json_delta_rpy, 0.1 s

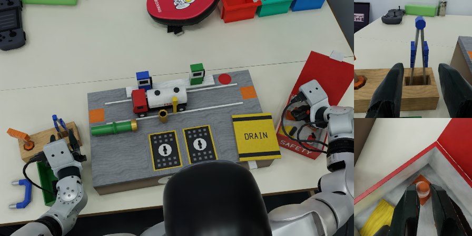R 344 -335 40, 60 23 -76, 35 -94 0, 14. L 330 287 97, 97 20 -14, 20 -98 1, 36. Camera -55 55 849, 46 -7 -88, -14 -99 0

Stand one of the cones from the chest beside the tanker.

{"right": {"position": {"x": -0.2, "y": -0.4, "z": 18.3}, "rotation": {"roll": -0.3, "pitch": -0.7, "yaw": 0.4}, "grip": 0.00}, "left": {"grip": 0.44}}
